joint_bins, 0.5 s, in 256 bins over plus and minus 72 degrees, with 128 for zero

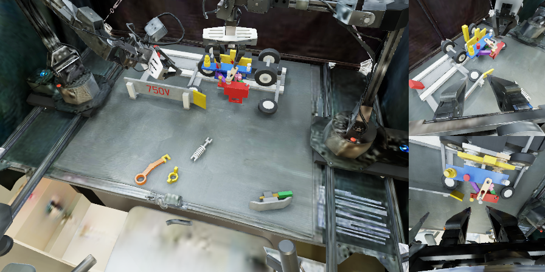R joints -12 9 -6 -1 84 66, 82 -63 194, 3 1 -100, 21 -98 0, 36. L joints -17 -11 41 68 51 -104, 50 96 181, 58 -59 -57, -71 -71 0, 45. Camera -563 -161 708, 57 15 -81, 25 -97 -1

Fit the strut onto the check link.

128 129 127 128 130 128 160 128 128 128 128 128 128 193
